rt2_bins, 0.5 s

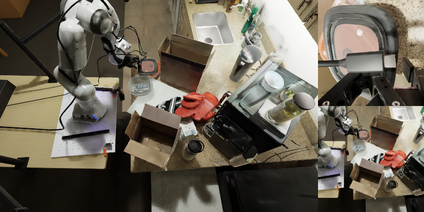R 299 382 65, 54 -1 -84, -84 0 -54, 41. Camera 390 -531 1128, 4 45 -89, 100 -9 0

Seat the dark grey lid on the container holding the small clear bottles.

0 128 128 128 128 128 128 147
